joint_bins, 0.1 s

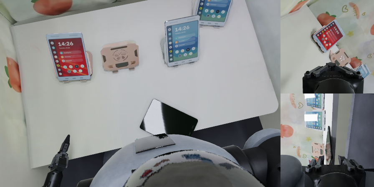R joints -124 67 -5 75 110 24 -77, 22 -144 7, 98 20 -10, -10 -2 -99, 40. L joints 163 -50 -43 -122 -89 -20 35, 163 265 140, 87 -36 -34, 9 -57 82, 0. Camera 99 23 1005, 18 -4 -98, -22 -98 0

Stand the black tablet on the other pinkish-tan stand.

131 129 128 125 128 127 125 97 128 128 128 128 128 128 128 0
